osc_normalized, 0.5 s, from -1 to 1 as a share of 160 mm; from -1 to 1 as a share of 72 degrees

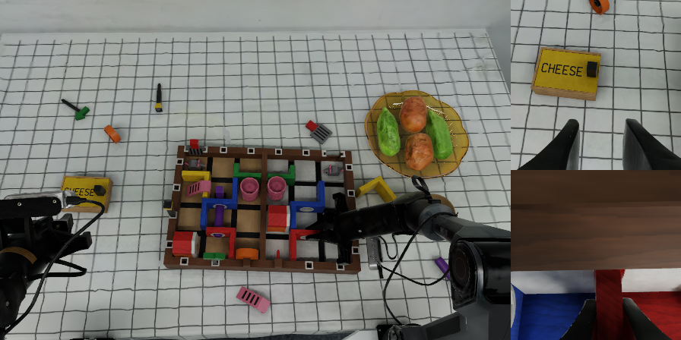R 224 -148 47, 4 71 -70, -100 6 1, 12. L 206 301 234, 67 2 -74, 4 -100 0, 23. Camera 0 -2 866, 42 -3 -91, -4 -100 2

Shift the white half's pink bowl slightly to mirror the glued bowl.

[-0.005, -0.041, 0.043, 0.000, 0.000, 0.000, 0.52, 0.000, 0.000, 0.000, 0.000, 0.000, 0.000, 0.55]
